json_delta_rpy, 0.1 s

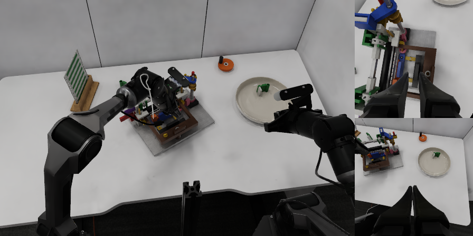R 199 -271 300, 68 16 -71, 21 -98 -2, 0. L 363 -9 147, 27 -28 -92, -82 -57 -7, 16. Camera -291 43 1039, 57 -6 -82, -10 -99 0

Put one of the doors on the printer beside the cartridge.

{"left": {"position": {"x": 11.0, "y": 7.1, "z": 1.5}, "rotation": {"roll": -0.3, "pitch": -1.7, "yaw": 1.8}, "grip": 0.15}}
